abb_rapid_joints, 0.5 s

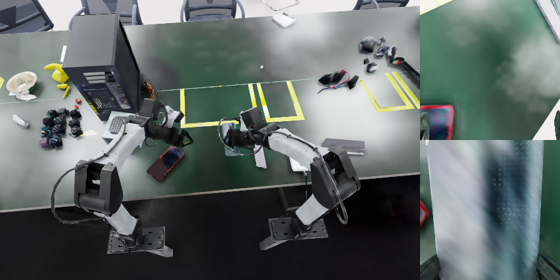R joints 27 94 62 -25 -16 33, 341 -88 112, 35 47 -81, 6 -87 -48, 69. L joints -15 98 74 -43 33 8, 352 119 150, 18 -61 -77, -55 -71 43, 97. Camera -127 23 946, 50 -2 -86, -7 -100 -2
T_ROB_R: MoveAbsJ [26.8,93.9,61.8,-25.3,-15.5,32.9], vmax, fine, tool0;
T_ROB_R: g_MoveTo 69.1;
T_ROB_L: MoveAbsJ [-15.4,97.5,74.4,-43.1,32.7,8.1], vmax, fine, tool0;
T_ROB_L: g_MoveTo 97.4;

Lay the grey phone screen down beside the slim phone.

T_ROB_R: MoveAbsJ [33.1,106.7,70.4,-36.2,8.1,32.8], vmax, fine, tool0;
T_ROB_R: g_MoveTo 28.4;
T_ROB_L: MoveAbsJ [-16.7,94.6,62.4,-36.6,7.5,23.8], vmax, fine, tool0;
T_ROB_L: g_MoveTo 98.2;
